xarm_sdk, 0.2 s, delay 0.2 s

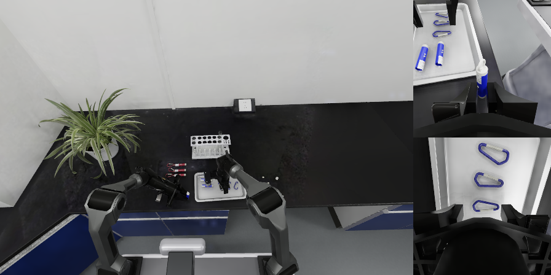R 369 -109 39, 6 4 -100, -99 -13 -7, 55. L 295 71 44, -17 -75 -65, -98 16 6, 12. Camera -56 -58 921, 63 2 -77, 0 -100 -3
right.set_servo_cartesian([369.0, -109.4, 38.8, -176.2, 1.6, -82.3])
right.set_gripper_position(550)
left.set_servo_cartesian([295.1, 70.6, 44.0, 174.3, -49.6, -95.1])
left.set_gripper_position(120)

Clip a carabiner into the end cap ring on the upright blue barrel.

right.set_servo_cartesian([370.5, -114.8, 42.4, -176.1, 1.2, -81.8])
right.set_gripper_position(561)
left.set_servo_cartesian([295.1, 70.9, 44.0, 174.3, -49.6, -95.1])
left.set_gripper_position(0)
